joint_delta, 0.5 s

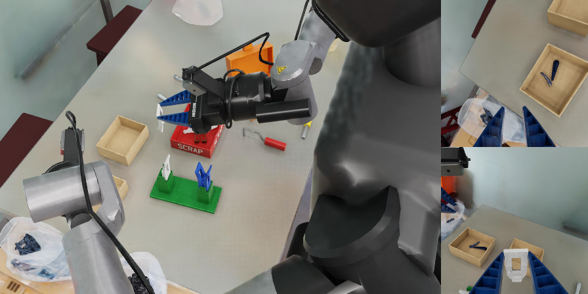R joints -40 -53 72 -136 25 77 -18, 413 -77 236, 90 24 -37, 33 -92 20, 27. L joints -52 46 -44 -87 -128 -56 -73, 545 134 150, 52 -29 -80, -79 -51 -33, 20. Camera 85 414 937, 22 -53 -82, -92 -38 0

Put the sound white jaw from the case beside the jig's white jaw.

R492651469574456596517473 L500500500500500500500501
